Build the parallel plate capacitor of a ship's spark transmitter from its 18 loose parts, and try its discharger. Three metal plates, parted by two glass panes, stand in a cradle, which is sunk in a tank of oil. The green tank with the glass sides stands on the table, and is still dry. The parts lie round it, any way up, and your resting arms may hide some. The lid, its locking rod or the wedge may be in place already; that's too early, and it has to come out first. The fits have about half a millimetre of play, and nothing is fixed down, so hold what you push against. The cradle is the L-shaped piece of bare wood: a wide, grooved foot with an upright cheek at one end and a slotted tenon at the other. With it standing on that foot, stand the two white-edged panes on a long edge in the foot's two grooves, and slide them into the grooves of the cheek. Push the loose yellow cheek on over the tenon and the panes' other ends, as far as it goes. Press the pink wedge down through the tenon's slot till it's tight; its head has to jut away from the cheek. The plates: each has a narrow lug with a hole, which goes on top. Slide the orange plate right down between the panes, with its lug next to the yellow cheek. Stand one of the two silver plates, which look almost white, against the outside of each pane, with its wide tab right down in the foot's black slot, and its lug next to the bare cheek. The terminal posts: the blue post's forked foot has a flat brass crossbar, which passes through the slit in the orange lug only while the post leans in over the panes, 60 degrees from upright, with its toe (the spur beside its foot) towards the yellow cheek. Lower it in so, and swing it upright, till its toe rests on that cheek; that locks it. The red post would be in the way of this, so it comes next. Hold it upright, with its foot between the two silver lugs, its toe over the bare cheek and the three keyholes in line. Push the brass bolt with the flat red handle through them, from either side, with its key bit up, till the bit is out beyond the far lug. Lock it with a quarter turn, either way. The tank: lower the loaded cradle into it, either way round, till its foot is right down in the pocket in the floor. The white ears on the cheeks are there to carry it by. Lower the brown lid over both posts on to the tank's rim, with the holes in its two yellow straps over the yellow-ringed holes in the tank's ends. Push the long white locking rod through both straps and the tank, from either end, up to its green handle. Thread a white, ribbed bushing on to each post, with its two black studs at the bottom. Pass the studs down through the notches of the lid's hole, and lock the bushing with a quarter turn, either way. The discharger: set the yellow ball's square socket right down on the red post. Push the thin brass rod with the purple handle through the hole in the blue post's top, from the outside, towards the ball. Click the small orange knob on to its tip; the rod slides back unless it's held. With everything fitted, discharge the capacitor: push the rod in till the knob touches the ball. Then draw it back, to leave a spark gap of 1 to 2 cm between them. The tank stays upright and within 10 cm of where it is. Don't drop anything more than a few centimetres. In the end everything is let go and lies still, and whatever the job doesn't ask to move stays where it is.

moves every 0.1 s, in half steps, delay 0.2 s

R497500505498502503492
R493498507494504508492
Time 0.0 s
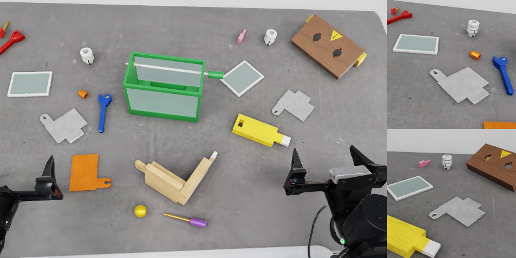C562 R572642311494523597600497507114 L427647308507530595599490496113

R487488515494512520480
R481482524491518528484
R471480536486528539476
R462478544483534546483
R454476553482538555475
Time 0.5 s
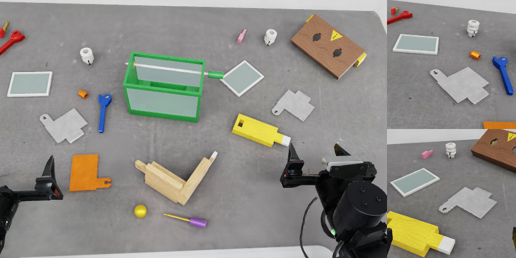C562 R566642315497535594599511500085 L427647308507530595599490496113

R449480557478542560483
R442484557474542562476
R441492554471544563483
R439496553469544563475
R439498553466544564483
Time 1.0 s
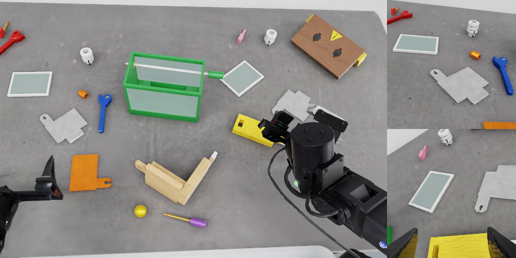C562 R552636330503553584581548467045 L427647308507530595599490496113

R435498552465544566490
R434500550462542566500
R436502548460542565500
R436502548461542563500
R443502541464538556500
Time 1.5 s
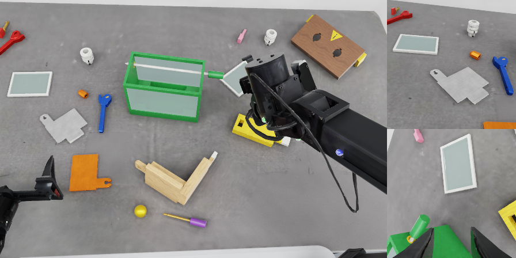C562 R535633347493575565528564429027 L427647308507530595599490496113

R452504535467534548500
R468506522475526534500
R479508512480518522500
R492510504488510511500
R502510501493506503500
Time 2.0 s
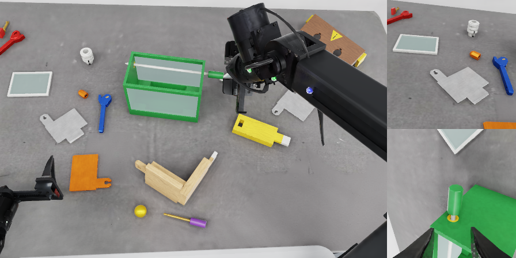C562 R526632355480582554494554416027 L427647308507530595599490496113

R504510498
R504510498
R506510499
R506510499
R504506501
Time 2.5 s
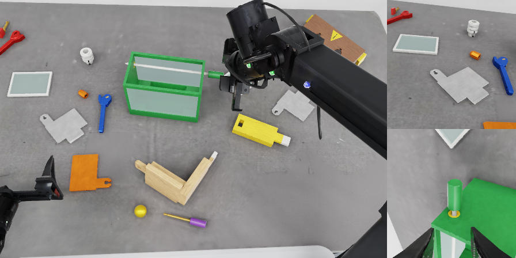C562 R525632355480583552492552415027 L427647308507530595599490496113

R504504501
hold
hold
hold
hold
